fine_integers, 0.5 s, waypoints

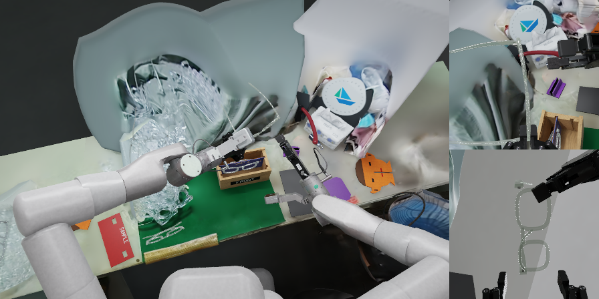R 509 -207 284, 82 50 29, -47 29 83, 62. L 519 -95 269, 54 -68 -50, -84 -44 -32, 4. Camera 73 -12 1133, 44 -2 -90, -6 -100 -1
50942,-20678,28436,3510,13576,13543,6229,51865,-9509,26879,20192,-15003,14118,385

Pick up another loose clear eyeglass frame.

54388,-18311,30048,3507,13692,13434,6272,51867,-9507,26882,20196,-15000,14108,0
